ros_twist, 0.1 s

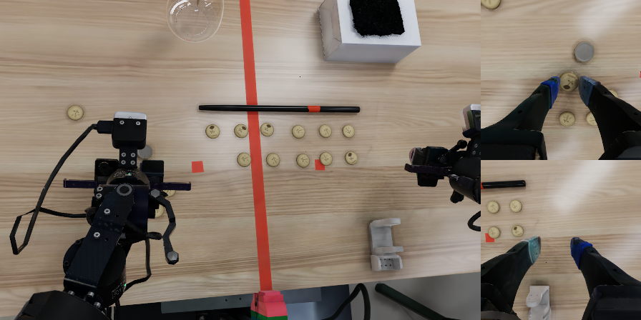R 287 -262 93, 49 -3 -87, -6 -100 0, 33. L 284 206 23, 41 -3 -91, -5 -100 1, 24. Camera 151 201 701, 20 -24 -95, -6 -97 23

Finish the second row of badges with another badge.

right_twist: {linear: {x: 0.000, y: 0.000, z: 0.000}, angular: {x: 0.00, y: 0.00, z: 0.00}}
right_gripper: {position: 0.033}
left_twist: {linear: {x: -0.009, y: 0.003, z: -0.019}, angular: {x: 0.03, y: 0.02, z: 0.02}}
left_gripper: {position: 0.012}
